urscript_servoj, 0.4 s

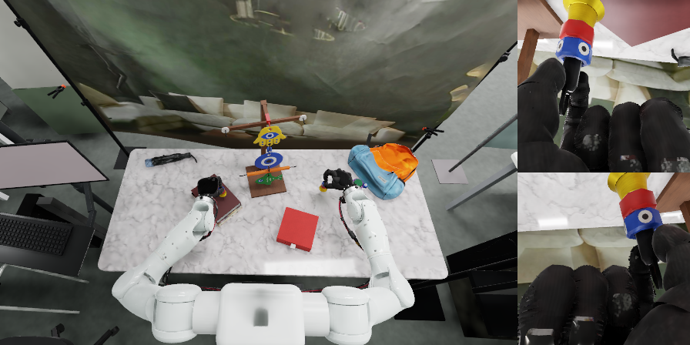R joints -74 -42 69 -82 -29 -7 6, 560 -288 183, 11 70 -71, -99 15 0, 11, tips -15 -155 177, -14 -164 170, -14 -128 91, -2 -131 77, 6 -133 70. L joints 74 -40 -50 -107 31 36 0, 529 187 182, 32 -62 -72, 89 46 0, 10, tips -25 155 191, -10 159 185, -29 126 96, -17 127 82, -2 122 75. Camera -26 -5 1291, 49 2 -87, 1 -100 -1
servoj([-1.2920, -0.7381, 1.2046, -1.4237, -0.5009, -0.1211, 0.1026]) # right
rq_move(225) # right
set_thumb([-0.015, -0.155, 0.177]) # right
set_index([-0.014, -0.164, 0.170]) # right
set_middle([-0.014, -0.128, 0.091]) # right
set_ring([-0.002, -0.131, 0.077]) # right
set_little([0.006, -0.133, 0.070]) # right
servoj([1.2988, -0.7060, -0.8797, -1.8607, 0.5477, 0.6256, 0.0057]) # left
rq_move(228) # left
set_thumb([-0.025, 0.155, 0.191]) # left
set_index([-0.010, 0.159, 0.185]) # left
set_middle([-0.029, 0.126, 0.096]) # left
set_ring([-0.017, 0.127, 0.082]) # left
set_little([-0.002, 0.122, 0.075]) # left

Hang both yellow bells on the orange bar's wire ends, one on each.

servoj([-1.0710, -0.9838, 1.0579, -1.3004, -0.6434, 0.0344, 0.1362]) # right
rq_move(255) # right
set_thumb([-0.016, -0.155, 0.177]) # right
set_index([-0.014, -0.165, 0.171]) # right
servoj([1.1214, -0.9776, -0.7450, -1.7069, 0.6878, 0.8435, -0.0587]) # left
rq_move(255) # left
